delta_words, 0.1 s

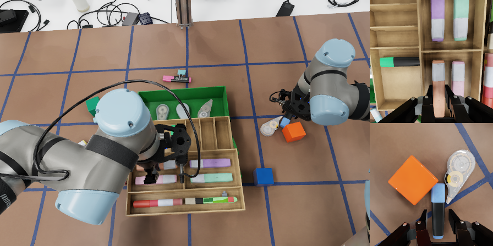R 334 771 380, 0 100 1, -85 0 53, 41. L -112 627 161, 0 100 -1, 5 -1 -100, 23. Camera 793, -5 91 41, 100 5 0

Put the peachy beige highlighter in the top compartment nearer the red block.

R left 1 down 4 near 1 tipaway 0 close 40 L left 1 down 3 near 1 open 15
